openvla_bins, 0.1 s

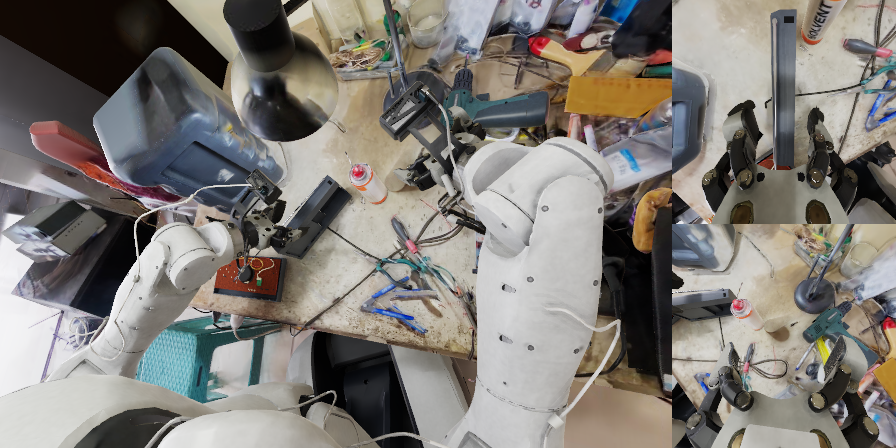R 146 -129 528, -22 -42 88, 72 -68 -14, 120. L -95 -8 715, 66 -25 71, 69 58 -44, 67. Camera 723, -38 -23 -90

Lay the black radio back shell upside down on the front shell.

128 128 128 128 128 128 255 131 126 131 129 128 128 140
